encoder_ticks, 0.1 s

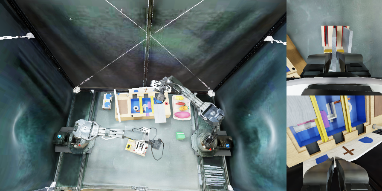R joints -46 17 -16 12 70 -127, 341 -78 207, 10 35 -93, 16 92 36, 0. L joints -5 21 -23 0 92 11, -34 21 196, 0 1 -100, -96 29 0, 8. Camera -198 29 1249, 43 -2 -90, 2 -100 3
1524,2240,1865,2189,2844,602,0,1993,2284,1787,2050,3098,2172,8

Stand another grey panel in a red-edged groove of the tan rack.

1524,2240,1865,2189,2844,602,0,1987,2285,1810,2044,3071,2177,0
